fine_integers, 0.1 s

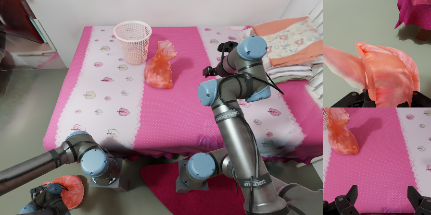R 371 -311 969, 50 1 -87, -2 -100 -2, 88. L -87 677 267, 41 23 -88, 41 -91 -5, 24. Camera -195 -45 1527, 56 -1 -83, 2 -100 3
37051,-31072,96870,-30208,316,-8056,8758,-8659,67653,26721,-28498,-5951,-6937,2443

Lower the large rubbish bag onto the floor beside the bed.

37051,-31070,96872,-30208,315,-8056,8760,-8657,67640,26482,-28497,-5955,-6941,17
